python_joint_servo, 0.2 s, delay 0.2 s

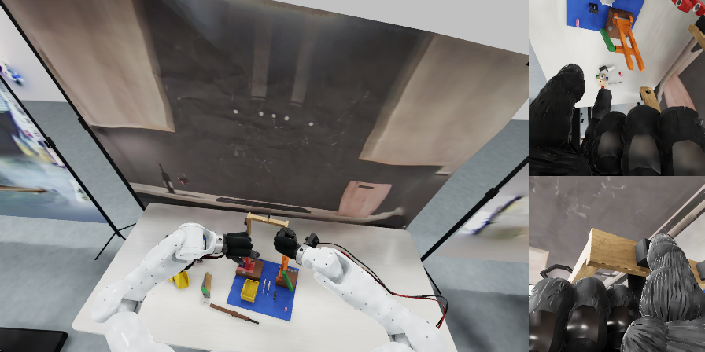R joints -25 -27 36 -127 -101 -41 -2, 480 -110 434, 80 -16 -57, -22 -98 -3, 18, tips -2 -125 182, -7 -162 181, -4 -125 121, 9 -127 110, 20 -126 101. L joints 27 -42 -49 -118 5 -23 -56, 362 34 421, -31 -28 -91, 62 -79 3, 25, tips 3 123 185, -2 165 184, 1 125 124, 13 124 111, 23 124 101. Camera -57 -39 1274, 71 3 -71, 5 -100 1
right.servo_j([-0.437, -0.463, 0.622, -2.213, -1.761, -0.707, -0.033])
right.gripper.move(0.018)
right.move_thumb(-0.002, -0.125, 0.182)
right.move_index(-0.007, -0.162, 0.181)
right.move_middle(-0.004, -0.125, 0.121)
right.move_ring(0.009, -0.127, 0.110)
right.move_little(0.020, -0.126, 0.101)
left.servo_j([0.476, -0.734, -0.850, -2.066, 0.079, -0.398, -0.986])
left.gripper.move(0.025)
left.move_thumb(0.003, 0.123, 0.185)
left.move_index(-0.002, 0.165, 0.184)
left.move_middle(0.001, 0.125, 0.124)
left.move_ring(0.013, 0.124, 0.111)
left.move_little(0.023, 0.124, 0.101)

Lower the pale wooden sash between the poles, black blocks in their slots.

right.servo_j([-0.456, -0.464, 0.606, -2.232, -1.781, -0.693, -0.001])
right.gripper.move(0.000)
right.move_little(0.020, -0.126, 0.100)
left.gripper.move(0.029)
left.move_index(-0.002, 0.165, 0.183)
